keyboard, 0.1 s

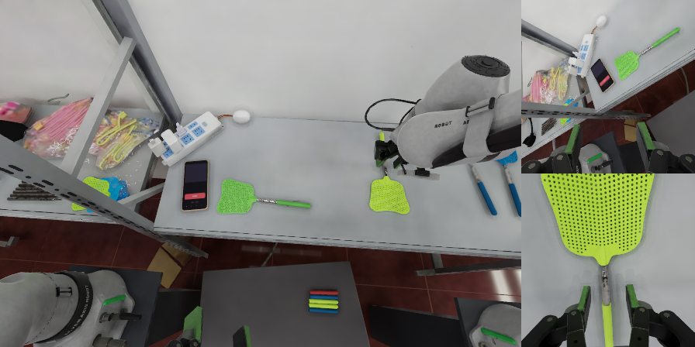R 353 628 329, -1 100 0, -99 -1 12, 45. L -59 331 -42, -20 65 73, 73 59 -33, 64. Camera 659, -3 90 43, 100 3 0

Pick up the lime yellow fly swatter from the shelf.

R> f3 x1 L> d10 f11 s1 i2 e1 j2 x1
